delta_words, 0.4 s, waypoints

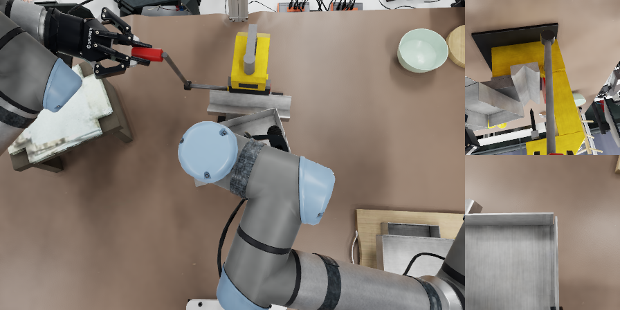R 4 650 116, 17 98 9, 26 4 -96, 3. L -206 515 336, 88 48 -1, 11 -17 98, 28. Camera 833, -5 97 23, 100 5 0

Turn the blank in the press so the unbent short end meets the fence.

R left 58 up 1 away 19 cw 51 close 3 L right 0 open 1
